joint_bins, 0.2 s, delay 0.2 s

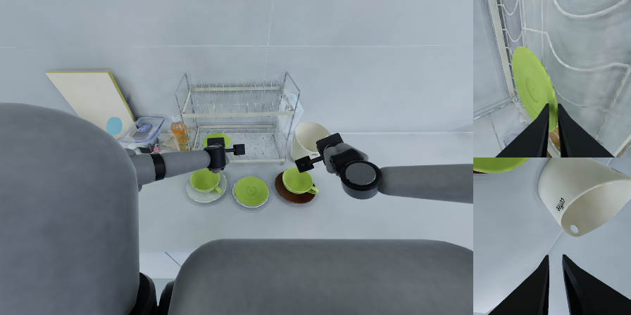R joints -54 69 -88 -135 -66 66 -58, 465 -252 168, 65 -38 -66, 76 36 54, 15. L joints -44 37 -69 -98 -10 55 -3, 595 149 64, 77 9 -64, -63 -6 -77, 10. Torso joints 689. Base. Camera 63 61 564, 70 1 -72, 0 -100 0

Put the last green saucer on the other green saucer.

128 128 128 128 128 128 128 45 130 133 128 118 127 128 141 0 128 128 128 128
